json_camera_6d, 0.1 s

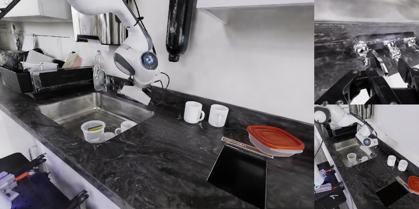R -105 -73 882, -22 25 94, -88 -46 -8, 40. Camera 497, 7 -93 -36
{"arm": {"position": [-0.105, -0.073, 0.882], "rotation": [-0.410, 0.853, -0.323, -0.885, -0.458, -0.085], "gripper": 0.040}}

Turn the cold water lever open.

{"arm": {"position": [-0.122, -0.074, 0.879], "rotation": [-0.404, 0.853, -0.329, -0.891, -0.449, -0.070], "gripper": 0.040}}
